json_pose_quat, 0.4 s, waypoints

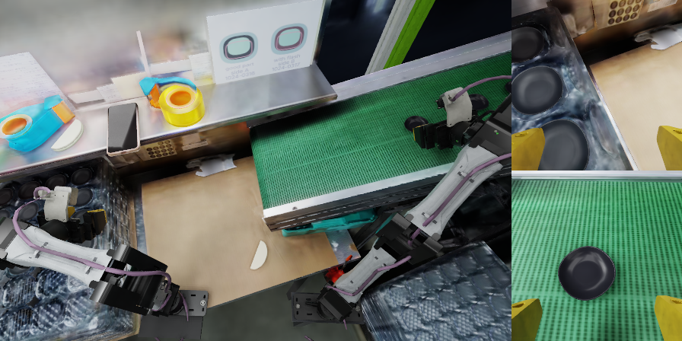R 405 -481 368, 80 6 -59, 25 -94 24, 78. L 180 430 265, 77 -7 -63, -7 -100 2, 78. Camera -90 -33 927, 52 3 -85, 3 -100 -2
{"right": {"position": [0.405, -0.481, 0.368], "rotation": [0.050, 0.876, 0.167, 0.449], "gripper": 0.078}, "left": {"position": [0.180, 0.430, 0.265], "rotation": [0.026, 0.903, -0.028, 0.428], "gripper": 0.078}}

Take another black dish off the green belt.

{"right": {"position": [0.406, -0.481, 0.368], "rotation": [0.050, 0.875, 0.169, 0.450]}, "left": {"position": [0.202, 0.382, 0.260], "rotation": [-0.002, 0.923, -0.025, 0.383]}}
